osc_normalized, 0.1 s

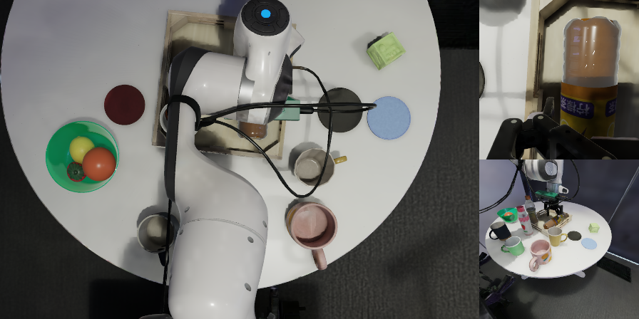R 731 -69 72, -15 1 -99, 1 100 0, 88. Camera 539 -33 1078, 5 -1 -100, 2 -100 1

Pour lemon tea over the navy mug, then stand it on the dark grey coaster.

[0.001, -0.001, -0.035, 0.000, 0.000, 0.000, -1.00]
